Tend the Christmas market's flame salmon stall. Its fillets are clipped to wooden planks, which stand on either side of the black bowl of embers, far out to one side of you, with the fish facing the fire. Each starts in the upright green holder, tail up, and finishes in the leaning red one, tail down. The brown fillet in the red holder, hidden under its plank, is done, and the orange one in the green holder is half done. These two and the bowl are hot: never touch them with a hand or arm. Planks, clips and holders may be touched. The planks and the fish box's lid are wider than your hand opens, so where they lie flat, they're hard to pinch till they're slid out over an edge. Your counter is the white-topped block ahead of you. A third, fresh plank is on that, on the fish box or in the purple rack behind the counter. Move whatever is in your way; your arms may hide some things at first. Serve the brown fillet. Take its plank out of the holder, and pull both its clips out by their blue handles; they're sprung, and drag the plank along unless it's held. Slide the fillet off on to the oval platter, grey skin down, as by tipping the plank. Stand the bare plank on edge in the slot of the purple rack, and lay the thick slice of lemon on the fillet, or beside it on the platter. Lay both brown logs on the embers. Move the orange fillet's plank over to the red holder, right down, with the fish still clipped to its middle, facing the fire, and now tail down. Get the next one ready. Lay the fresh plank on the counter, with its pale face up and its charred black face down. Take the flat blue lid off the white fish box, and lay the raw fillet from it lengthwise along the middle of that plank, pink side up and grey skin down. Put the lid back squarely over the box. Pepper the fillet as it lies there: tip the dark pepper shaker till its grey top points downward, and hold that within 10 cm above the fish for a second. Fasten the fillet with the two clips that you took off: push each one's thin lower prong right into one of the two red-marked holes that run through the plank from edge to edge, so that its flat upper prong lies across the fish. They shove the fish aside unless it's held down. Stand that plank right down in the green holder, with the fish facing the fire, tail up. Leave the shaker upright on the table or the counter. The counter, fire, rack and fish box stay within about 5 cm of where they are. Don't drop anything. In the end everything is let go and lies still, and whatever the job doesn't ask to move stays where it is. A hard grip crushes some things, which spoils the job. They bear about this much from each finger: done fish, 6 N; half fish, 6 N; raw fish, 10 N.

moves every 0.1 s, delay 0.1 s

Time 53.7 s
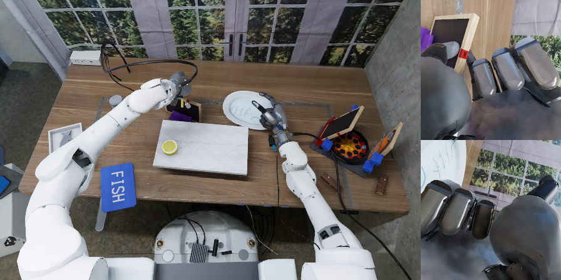C560 R547711417412491547465445424082e587683275 L467716424445576533545493589008e416651313

R492488479496492504469 L500474502
R492489478495491504484 L503468502502500496495
R488488473492489506500 L507465496500499493495
R493489480495492504500 L505471499501499495495
R493490481496493504500 L506472496501499493495
